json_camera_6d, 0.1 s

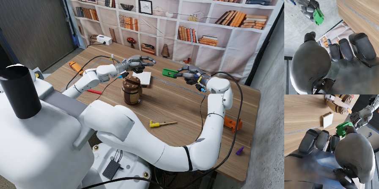R 182 -109 1009, -87 20 44, -36 35 -86, 19, tips -58 -150 230, -58 -181 230, -28 -136 138, -7 -141 132, 7 -152 120. L 59 -168 1041, 92 34 -19, 32 -36 87, 45, tips -69 140 222, -70 197 222, -32 148 126, -15 158 120, 5 162 111. Camera 965, 0 -68 -73
{"right": {"position": [0.182, -0.109, 1.009], "rotation": [0.328, 0.914, 0.239, -0.360, 0.355, -0.863], "gripper": 0.019, "thumb": [-0.058, -0.150, 0.230], "index": [-0.058, -0.181, 0.230], "middle": [-0.028, -0.136, 0.138], "ring": [-0.007, -0.141, 0.132], "little": [0.007, -0.152, 0.120]}, "left": {"position": [0.059, -0.168, 1.041], "rotation": [-0.230, 0.866, 0.445, 0.320, -0.365, 0.874], "gripper": 0.045, "thumb": [-0.069, 0.140, 0.222], "index": [-0.070, 0.197, 0.222], "middle": [-0.032, 0.148, 0.126], "ring": [-0.015, 0.158, 0.120], "little": [0.005, 0.162, 0.111]}}

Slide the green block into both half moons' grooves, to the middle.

{"right": {"position": [0.175, -0.117, 1.010], "rotation": [0.297, 0.923, 0.244, -0.354, 0.344, -0.870], "gripper": 0.000, "thumb": [-0.058, -0.150, 0.230], "index": [-0.058, -0.181, 0.230], "middle": [-0.028, -0.136, 0.138], "ring": [-0.007, -0.141, 0.132], "little": [0.007, -0.152, 0.120]}, "left": {"position": [0.059, -0.168, 1.041], "rotation": [-0.230, 0.865, 0.445, 0.322, -0.364, 0.874], "gripper": 0.044, "thumb": [-0.069, 0.139, 0.222], "index": [-0.070, 0.197, 0.222], "middle": [-0.032, 0.148, 0.126], "ring": [-0.015, 0.158, 0.120], "little": [0.005, 0.162, 0.111]}}
